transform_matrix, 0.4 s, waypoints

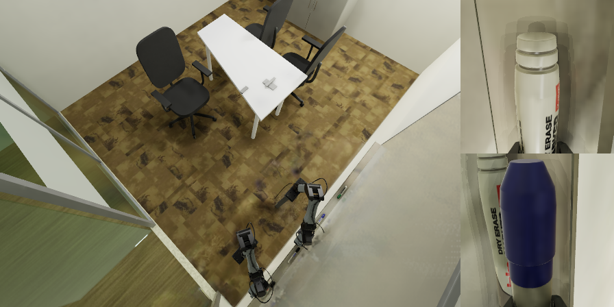R 249 -392 36, 57 1 -82, -82 3 -57, 16. L 271 59 17, 40 -1 -92, -92 2 -40, 16. Camera -92 -374 1735, -27 29 -92, 72 69 0
right matrix: -0.016 -0.822 0.570 0.249 -1.000 0.028 0.012 -0.392 -0.026 -0.569 -0.822 0.036; gripper: 0.016
left matrix: -0.023 -0.917 0.398 0.271 -1.000 0.022 -0.006 0.059 -0.004 -0.398 -0.918 0.017; gripper: 0.016

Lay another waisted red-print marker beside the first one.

right matrix: -0.015 -0.792 0.611 0.257 -1.000 0.009 -0.013 -0.395 0.005 -0.611 -0.792 0.050; gripper: 0.011
left matrix: -0.023 -0.918 0.396 0.272 -1.000 0.021 -0.008 0.059 -0.001 -0.396 -0.918 0.016; gripper: 0.011
